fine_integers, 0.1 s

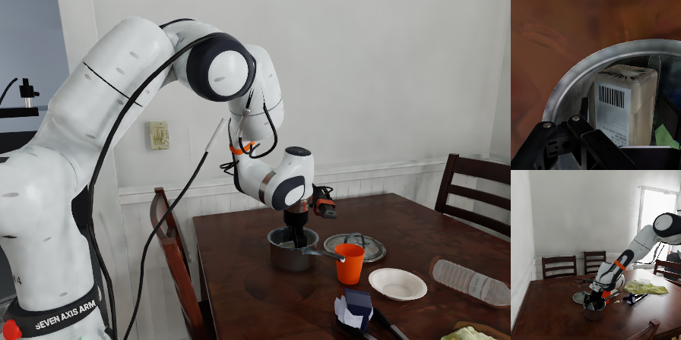R 640 -26 37, 24 18 -95, -57 -77 -29, 69. Camera -125 -592 527, 70 67 -24, 69 -73 -3
63987,-2562,3656,-27269,9269,-2549,6884

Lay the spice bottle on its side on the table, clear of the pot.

64021,-2536,3677,-27269,9269,-2549,2857
